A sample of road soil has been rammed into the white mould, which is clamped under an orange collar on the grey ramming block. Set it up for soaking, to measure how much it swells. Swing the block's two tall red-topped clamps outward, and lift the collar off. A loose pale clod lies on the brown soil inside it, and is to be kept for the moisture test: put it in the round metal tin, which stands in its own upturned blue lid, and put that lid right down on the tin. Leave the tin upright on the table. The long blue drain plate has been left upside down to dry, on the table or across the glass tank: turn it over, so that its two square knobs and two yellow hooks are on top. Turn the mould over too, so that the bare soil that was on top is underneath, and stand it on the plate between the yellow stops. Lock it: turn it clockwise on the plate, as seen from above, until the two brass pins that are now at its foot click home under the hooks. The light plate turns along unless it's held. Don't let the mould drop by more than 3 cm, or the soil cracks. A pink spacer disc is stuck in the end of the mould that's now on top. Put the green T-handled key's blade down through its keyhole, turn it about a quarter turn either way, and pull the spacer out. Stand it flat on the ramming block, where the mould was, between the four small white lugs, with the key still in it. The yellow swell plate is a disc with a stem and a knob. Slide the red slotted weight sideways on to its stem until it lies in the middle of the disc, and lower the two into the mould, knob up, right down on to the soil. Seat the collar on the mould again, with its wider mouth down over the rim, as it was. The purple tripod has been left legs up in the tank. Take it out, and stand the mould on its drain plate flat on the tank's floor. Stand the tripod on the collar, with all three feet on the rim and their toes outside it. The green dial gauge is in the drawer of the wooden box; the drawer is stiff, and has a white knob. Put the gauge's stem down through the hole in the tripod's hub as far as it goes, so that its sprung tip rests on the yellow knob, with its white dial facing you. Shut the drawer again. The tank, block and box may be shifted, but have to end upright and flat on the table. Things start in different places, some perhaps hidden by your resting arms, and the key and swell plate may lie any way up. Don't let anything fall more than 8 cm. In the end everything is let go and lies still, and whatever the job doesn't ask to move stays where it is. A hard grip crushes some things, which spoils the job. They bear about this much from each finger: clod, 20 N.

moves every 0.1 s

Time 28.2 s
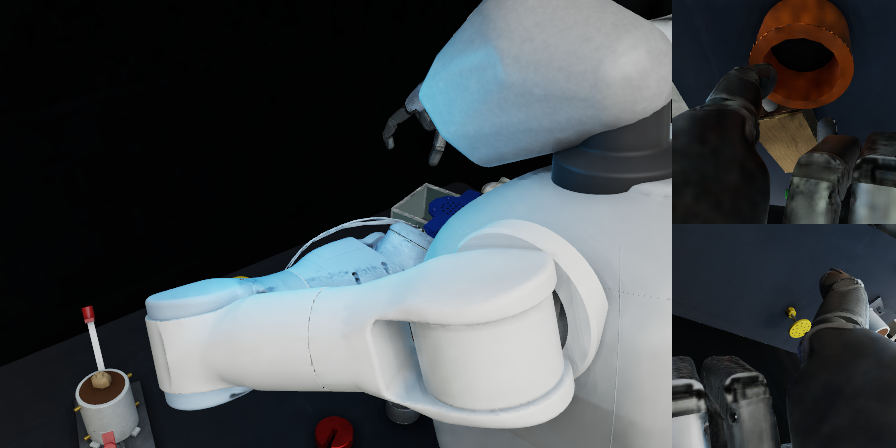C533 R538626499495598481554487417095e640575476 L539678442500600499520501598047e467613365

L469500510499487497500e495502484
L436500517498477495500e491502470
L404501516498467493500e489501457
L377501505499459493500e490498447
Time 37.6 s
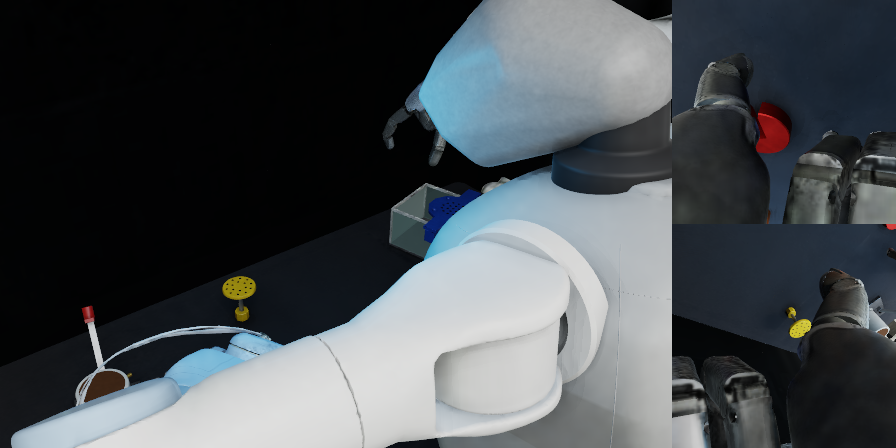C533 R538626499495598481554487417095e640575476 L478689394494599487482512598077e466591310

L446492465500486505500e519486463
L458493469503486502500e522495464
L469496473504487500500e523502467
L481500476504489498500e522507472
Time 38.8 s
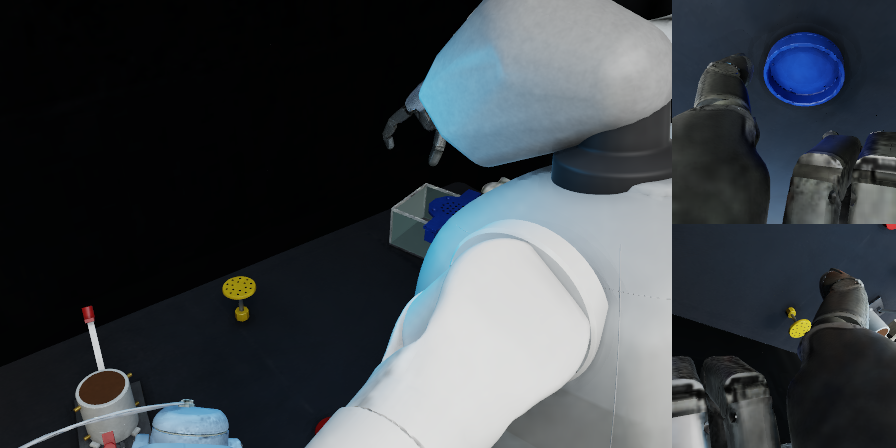C533 R538626499495598481554487417095e640575476 L460688378500600499453501588077e482596289

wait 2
L500506501
L500512501
L499512502
L499512502
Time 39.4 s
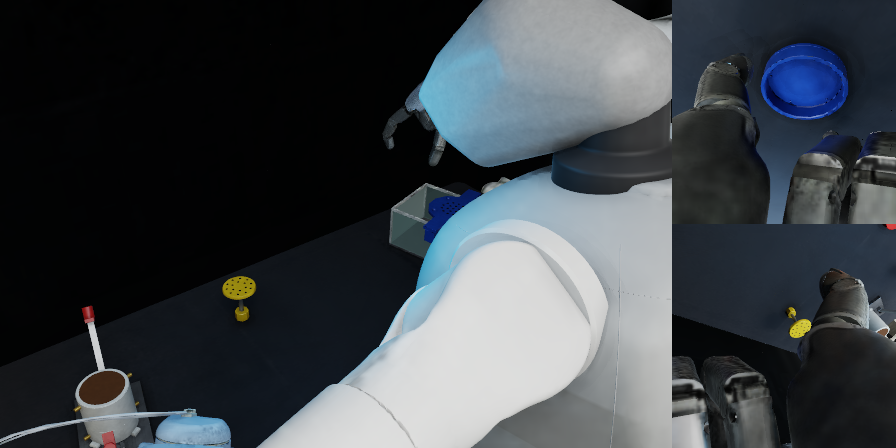C533 R538626499495598481554487417095e640575476 L460693379501600500452501588077e476592294

L498511502
L499508500
L502508499
L500506500
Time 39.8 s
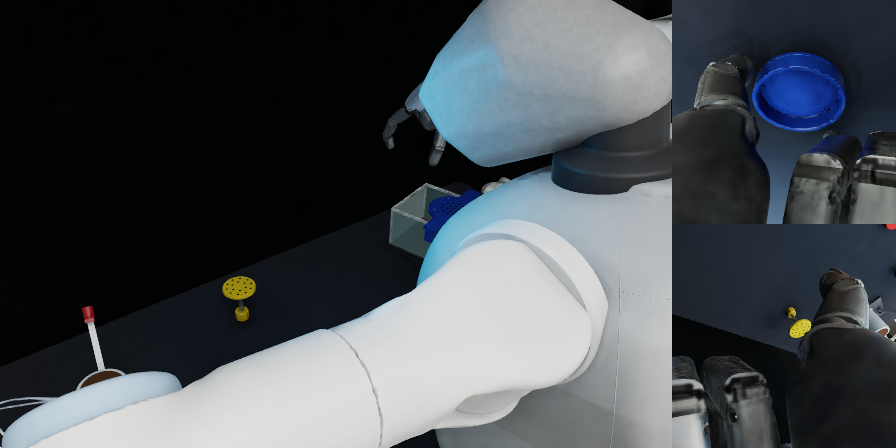C533 R538626499495598481554487417095e640575476 L460697379500600499453501588077e468584306

L500504500500500500466
L500501500500500500466
L500500500500500500488
L500500500500500500489
L500500500500500499489
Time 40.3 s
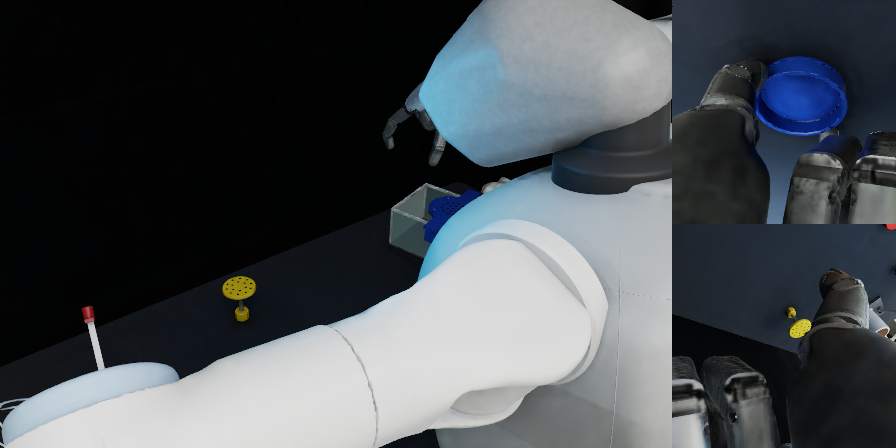C533 R538626499495598481554487417095e640575476 L460697379500600499453501588060e467584307

L498486498
L500482500
L501471508e543539452
L501481501e527522473
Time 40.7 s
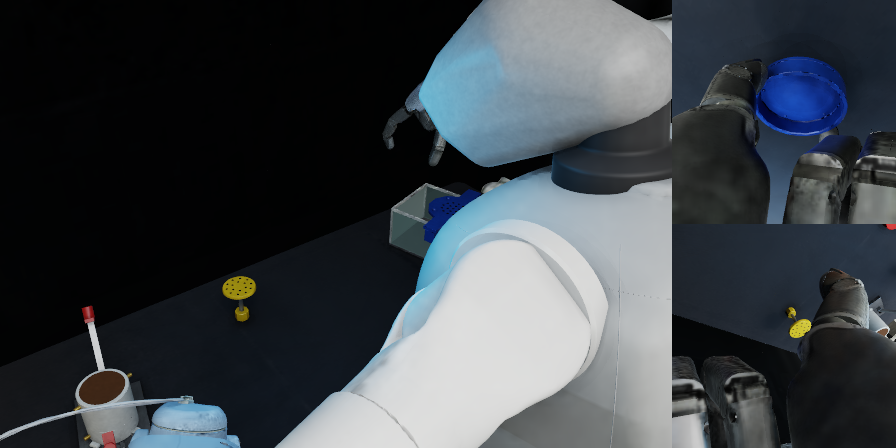C533 R538626499495598481554487417095e640575476 L460689380500600499454501589060e479594291

L500497496
hold
hold
L500497503501500500490e499498501
L500491512505500500490e494493505
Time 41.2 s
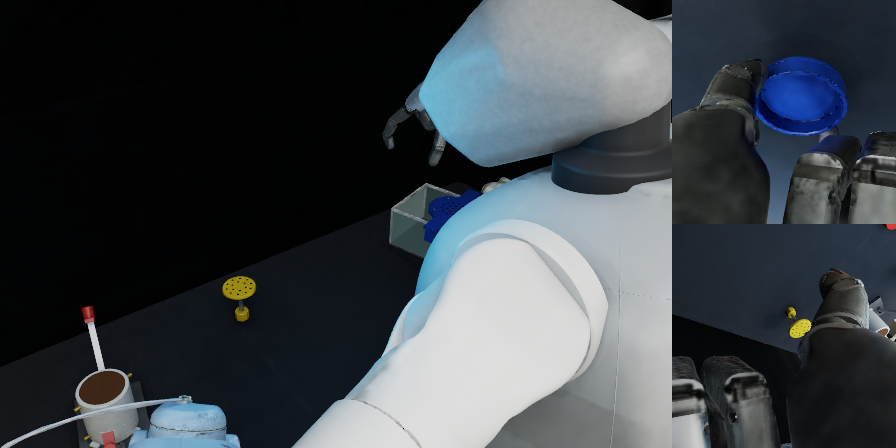C533 R538626499495598481554487417095e640575476 L460687380500600501453499588060e480594290

L500483525510501499490e488486511
L505476539515502497490e482483518
L512471551519502495490e478484525
L523469561522502492490e475489532
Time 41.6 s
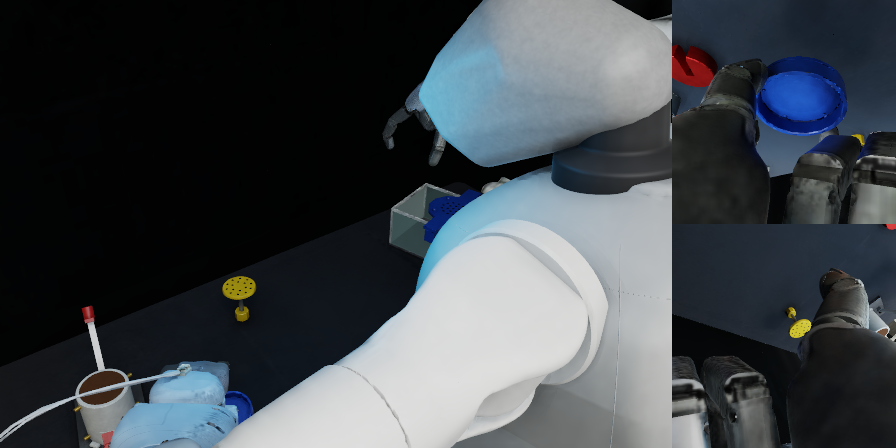C533 R538626499495598481554487417095e640575476 L461677396504597522454482587060e474589297

L534467568524501487490e475496538
L541466569525499483490e477506540
L544467563524497480490e481514538
L542470554521495478490e486519535
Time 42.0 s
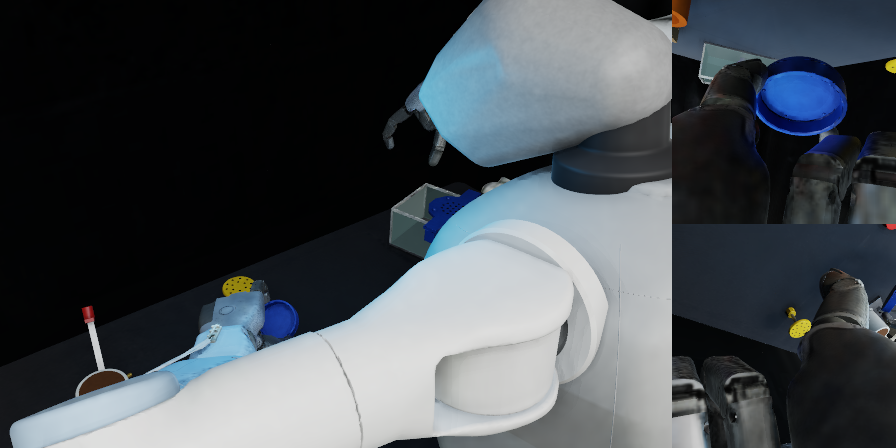C533 R538626499495598481554487417095e640575476 L478660428526576560443462573060e464591314

L535474543517494479490e491521529
L525481530512495483490e495518521
L515489516507497490490e498512512
L506497505503499496490e499505505
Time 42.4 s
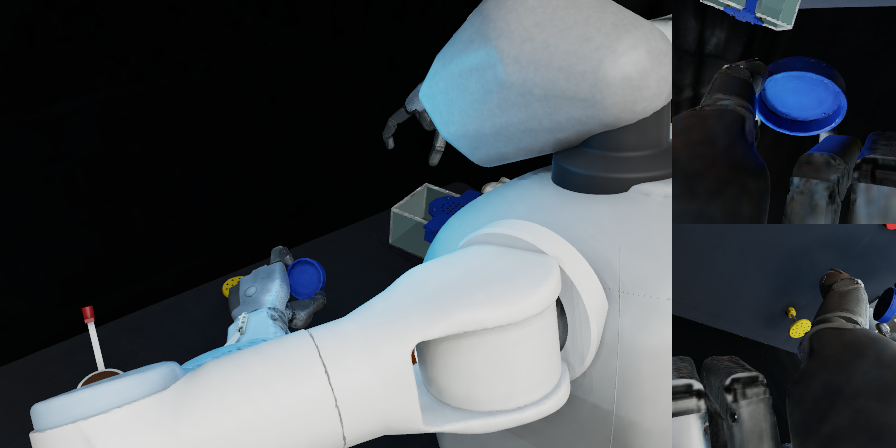C533 R538626499495598481554487417095e640575476 L487653439535559573431464563060e462598322

hold
hold
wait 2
R499503497498499500500e499501501
R495510490492498500500e494502503
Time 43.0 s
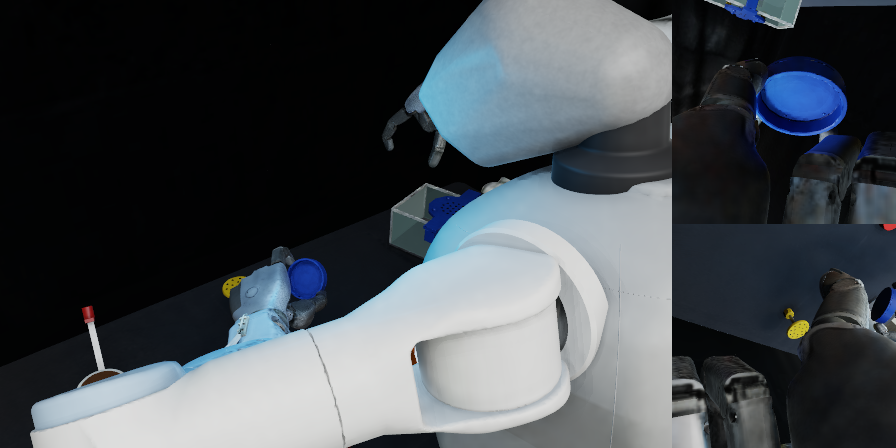C533 R537627498495597478555484418095e639576477 L487653439536558573431464563060e462598322

R489518479485497499500e487504506
R484525469479496499500e481507509
R480530459473495500500e476511511
R476531451467495502500e471517512
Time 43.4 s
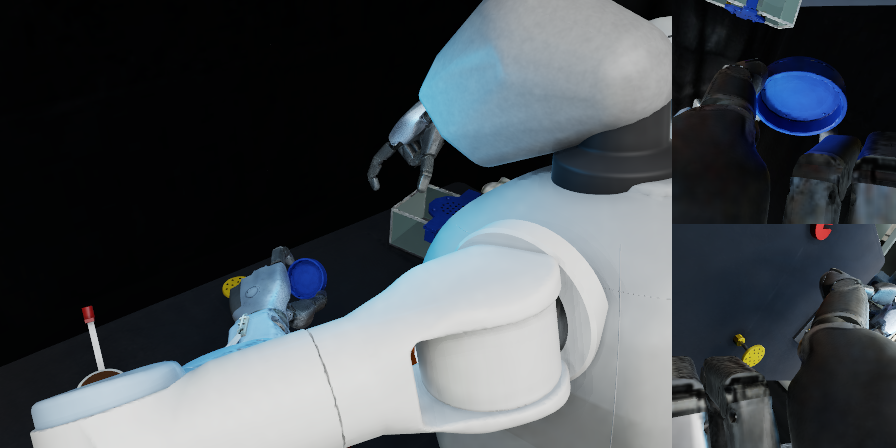C533 R531637486498587451559461429095e633579480 L487653439536558573431464563060e462598322

R472528446463496503500e468524512
R469524444460498504500e465531510
R467519445457501505500e465537507
R466514450455504506500e467544502
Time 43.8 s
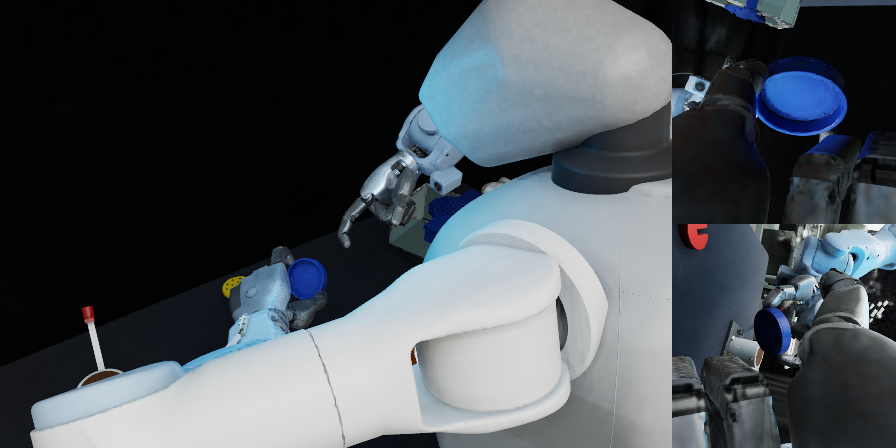C533 R516647460494535407564430469095e617594484 L487653439536558573431464563060e462598322

R466511458456508506500e470549497
R467511467457511506500e474551491
R469512477459513506500e477551486
R474515487462515505500e482549482
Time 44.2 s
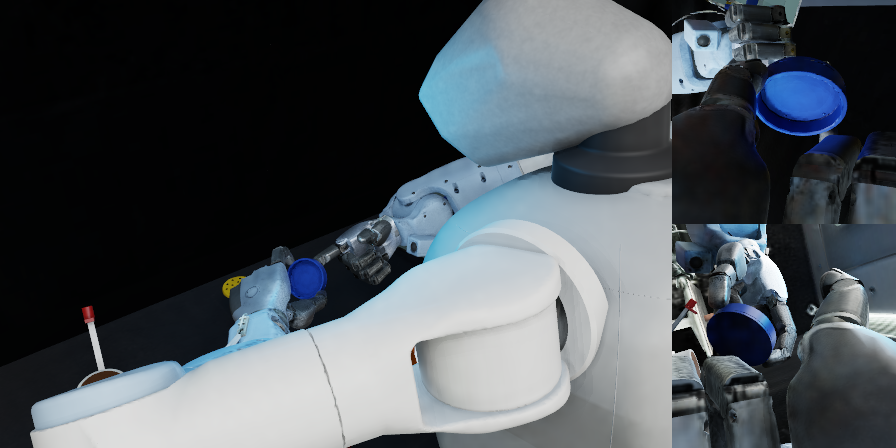C533 R502652448476472407569428504095e607615480 L487653439536558573431464563060e462598322

R479517495465517504500e487545480
R485519500471516503500e491539479
R490519502477514501500e494531481
R494516502483511500500e497522485
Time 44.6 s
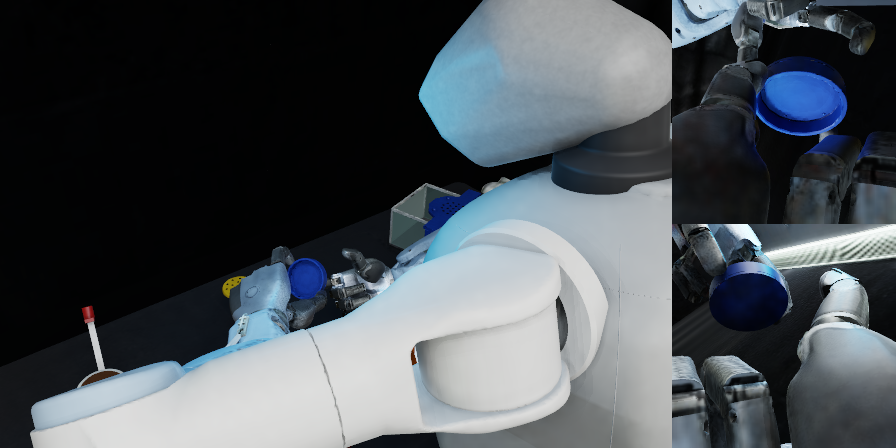C533 R497659447460440431573434515095e603629472 L487653439536558573431464563060e462598322

R497510502491507500500e498513491
R499503501497503500500e499505496
hold
hold
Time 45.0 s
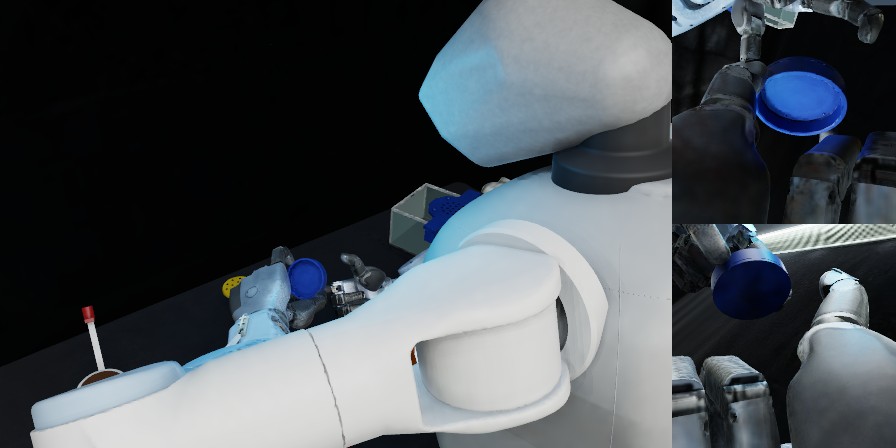C533 R496661448456435438574435516095e603632470 L487653439536558573431464563060e462598322

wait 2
R496496495500500500485
R492492490500501500485
R491490488499501500495
R492490488
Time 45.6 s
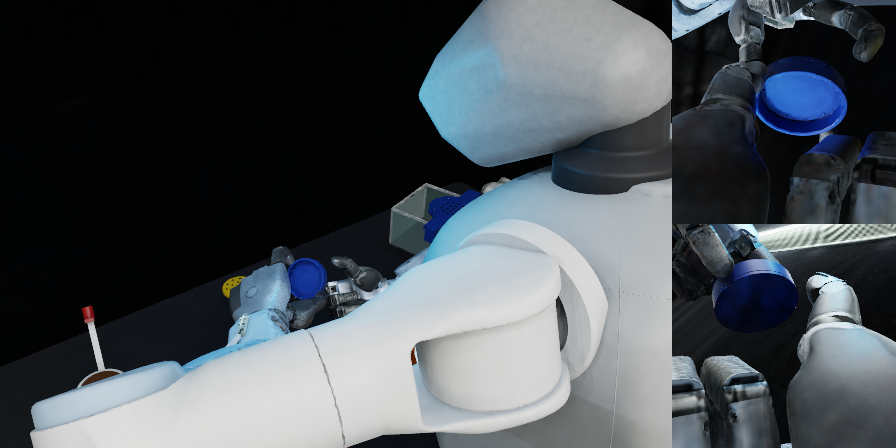C533 R494659444455435439574435515080e602632470 L487653439536558573431464563060e462598322

R491489488500501499500
R491489488
R495494494500500500465e502504497
R499499498500500500465e503505497
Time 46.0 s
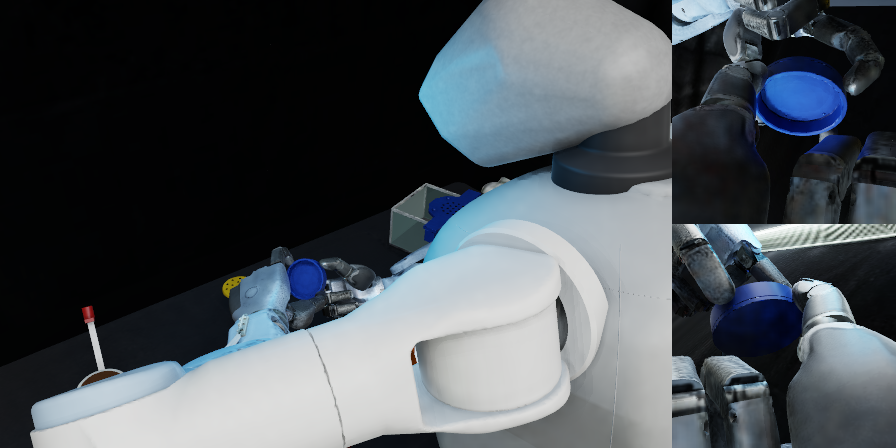C533 R491655440454435440574435515062e602632470 L487653439536558573431464563060e462598322

R500501499500500500488
R500501499500500500488
R500501499500500500488
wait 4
L500499501500500500524
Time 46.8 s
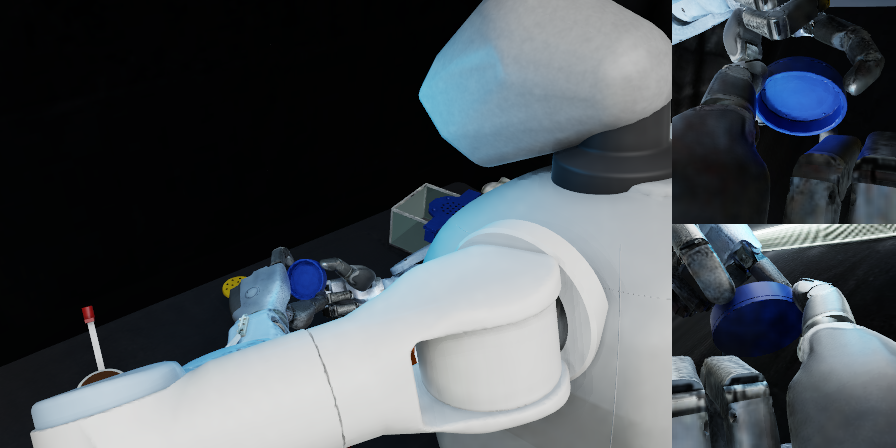C533 R491655440454434440574435515062e603633470 L487653439536558573431464563060e462598322

L500499501500500500524
L500500500500500500515
hold
hold
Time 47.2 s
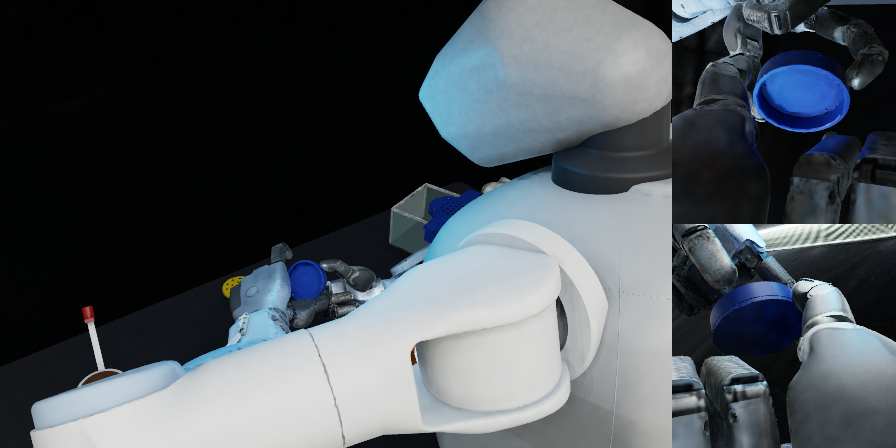C533 R491655440454435440574435515062e603632470 L487653439536558573431464563078e462597321

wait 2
R503490505 L497482495
R505480511 L495464490
R506476514 L493457489
R506476512 L493457488
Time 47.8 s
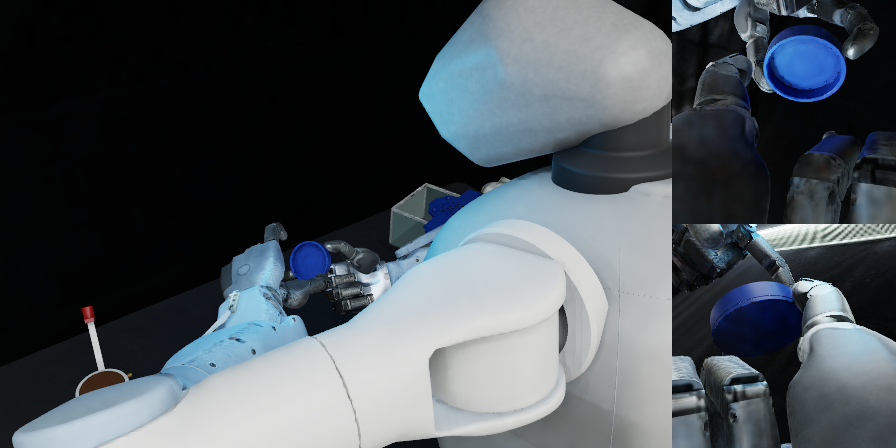C533 R493647444454434440574435515062e606629473 L486639435536558573431464563078e464593313

R503487507 L495475493
R501497503 L497493498
hold
hold
R500501495504498498490e502498501
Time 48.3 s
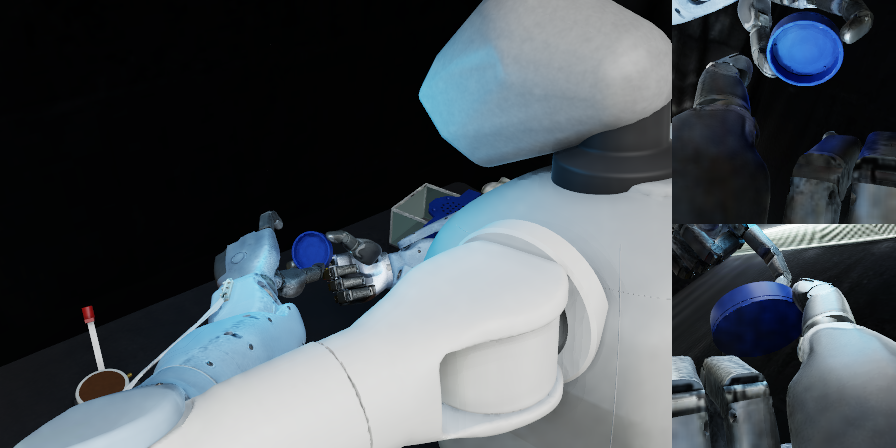C533 R493645445454436439574434514062e608627474 L485635434536558573431464563078e466591309

R501504484513494495490e505494504
R503507477523492492490e507491506
R504511479529492491490e509489506
R503511488526494492490e508490505
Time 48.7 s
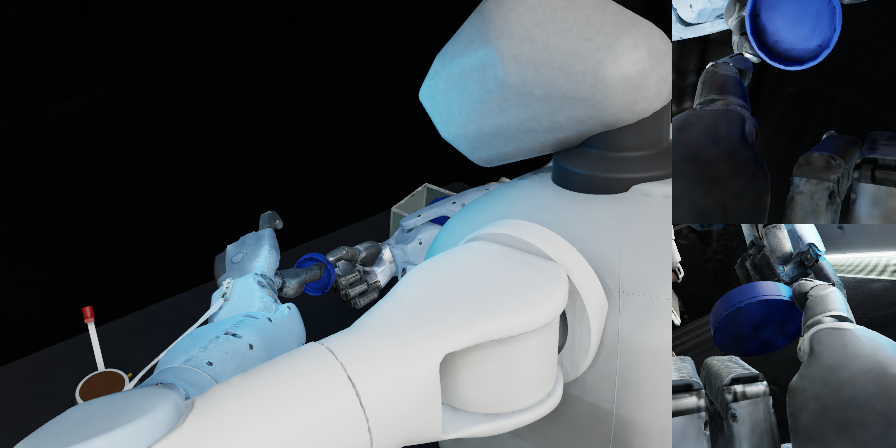C533 R494649436457466416565424497062e611624476 L485635434536558573431464563078e466591309

R502507496517498495490e506493503
R501502499507500498490e503497502
hold
hold
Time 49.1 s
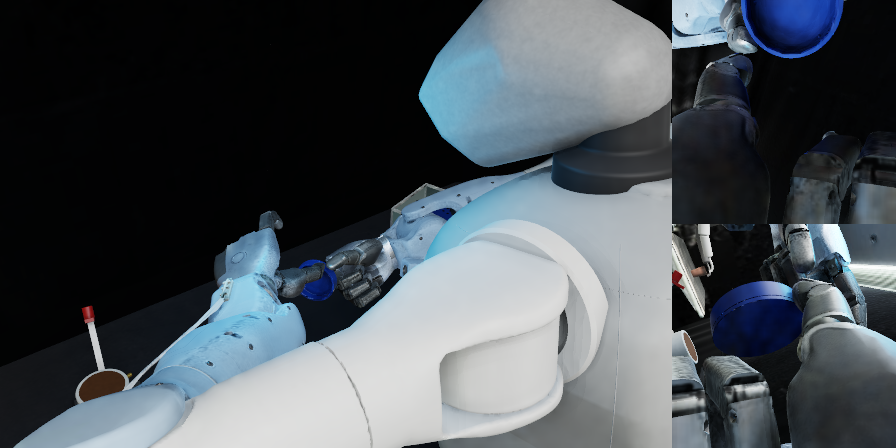C533 R495650436457476413562422490062e612622477 L485635434536558573431464563078e466591309

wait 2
R501501499e500500500
R503502496502498500490e500500500
R505504492505496501490e500499500
R507507488508494501490e500499500
R510509484510493501490e501499500
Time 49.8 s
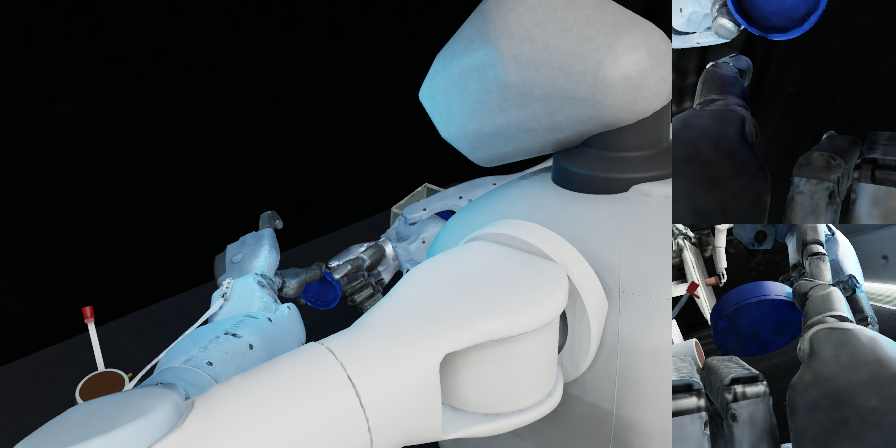C533 R497653432463484408564424487062e612622477 L485635434536558573431464563078e466591309

R513511481512492501490e502499501
R515514480514491502490e502498501
R517516480515489503490e501498501
R519517480517488503490e502498501
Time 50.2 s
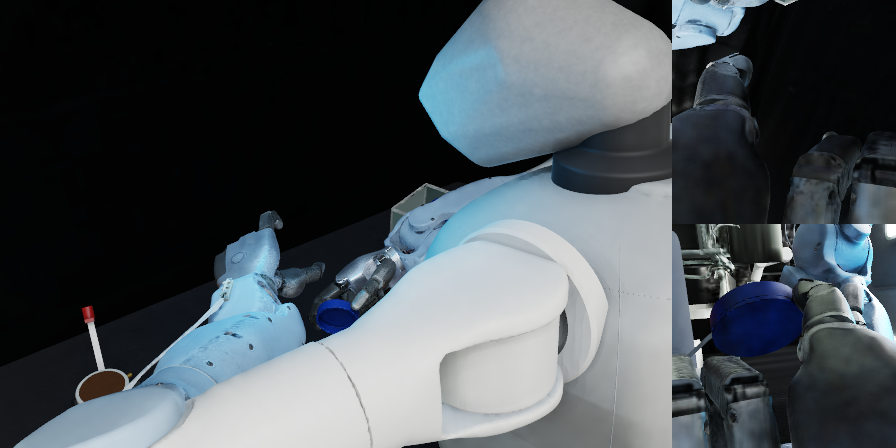C533 R504659423477504403569430481062e613621477 L485635434536558573431464563078e466591309

R520519480518488503490e502498501
R522521482519487503490e502498501
R523522484520487504490e502498501
R522522487521487505490e502498501
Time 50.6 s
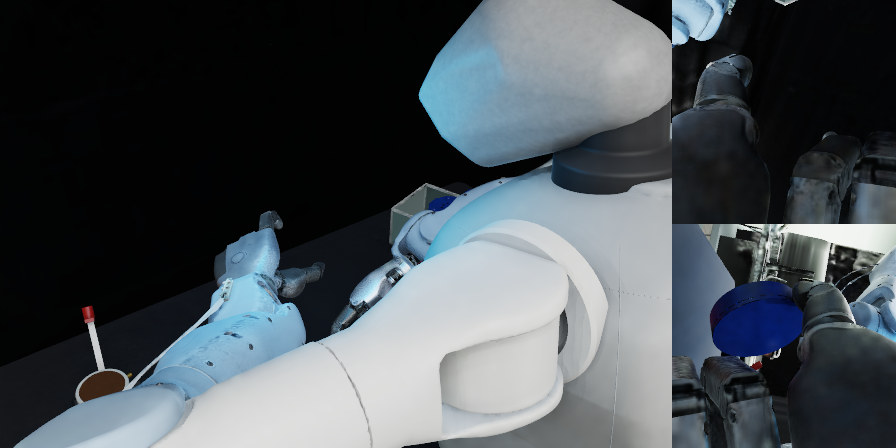C533 R513668416495533406577441476062e614620478 L485635434536558573431464563078e466591309

R521523490521487505490e502498501
R521523492521486505490e502498501
R520521495521486506490e502498501
R518520498521487507490e503498501
